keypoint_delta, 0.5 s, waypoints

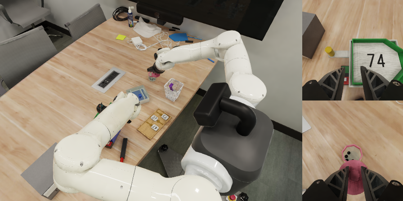R 38 841 914, -18 83 53, 94 -1 33, 17. L -221 785 478, -52 83 19, 34 -1 94, 26. Camera 956, 1 78 63, 100 -1 0

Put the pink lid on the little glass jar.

R495513493520500508489500495 L500500500502500504499500496
